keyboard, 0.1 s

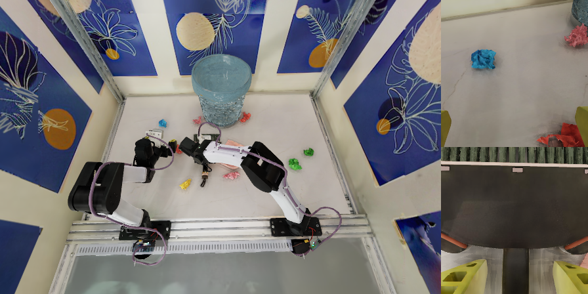R -77 832 439, 2 87 49, 100 -3 1, 49. L -286 770 497, 10 41 91, 99 5 -13, 97. Camera 846, -1 86 51, 100 1 0

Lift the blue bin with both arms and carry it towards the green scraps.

R> d5 r9 i1 q1 z6 L> d1 r4 w3 e1
